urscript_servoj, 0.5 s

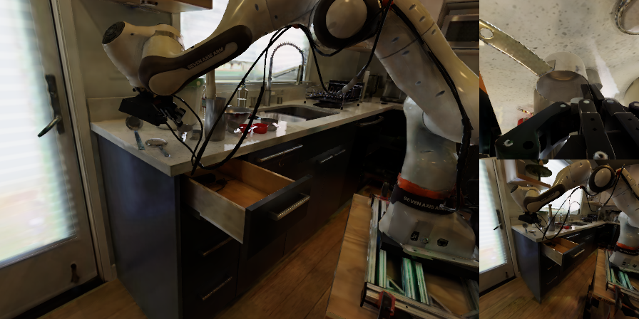R joints 23 44 -5 -68 -39 98 125, 719 86 88, 7 -68 -73, 99 -3 13, 2. Camera 137 734 294, 43 -83 -36, -87 -48 6
servoj([0.4101, 0.7655, -0.0827, -1.1950, -0.6839, 1.7077, 2.1851])
rq_move(251)

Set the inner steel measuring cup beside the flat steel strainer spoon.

servoj([0.4618, 0.8094, -0.1093, -1.2018, -0.7224, 1.7009, 2.2979])
rq_move(255)
